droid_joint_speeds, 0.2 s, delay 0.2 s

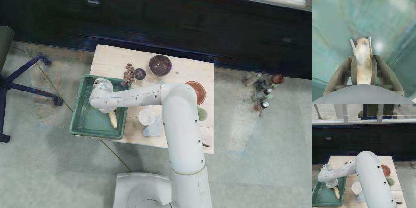R joints 20 61 60 81 -52 73 -117, 487 237 21, -5 -3 -100, 42 -91 1, 33. Camera 238 90 1054, 29 -10 -95, 6 -99 13

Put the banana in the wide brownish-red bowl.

[-0.07, -0.31, 0.12, -0.01, 0.25, 0.22, -0.08, 1.00]
